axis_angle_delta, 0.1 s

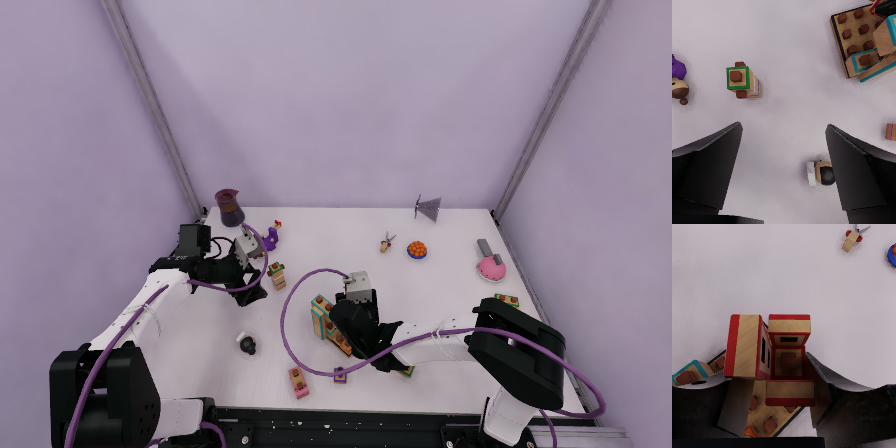R 299 -25 84, 93 8 -37, 12 -99 9, 47. L 319 230 161, 46 -68 -58, -83 -55 -1, 84. Camera -126 16 825, 70 2 -71, 2 -100 -1

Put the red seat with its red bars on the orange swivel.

right position: 0.0 -2.2 0.5; rotation: -0.34 0.54 0.77 3.0; gripper: 0.1
left position: -2.5 -3.1 0.5; rotation: 0.74 0.26 0.62 4.0; gripper: 6.9
